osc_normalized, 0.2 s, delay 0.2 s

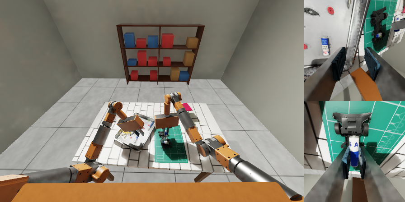R 473 -104 79, -19 -3 -98, 15 -99 0, 13. L 455 80 95, -12 -50 -86, -17 -84 52, 33. Base. Camera 58 0 753, 75 0 -66, 0 -100 0

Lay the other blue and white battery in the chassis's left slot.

[0.000, 0.000, 0.000, 0.000, 0.000, 0.000, 0.84, 0.033, 0.095, -0.057, 0.295, -0.107, -0.083, 0.23, 0.000, 0.000, 0.000]
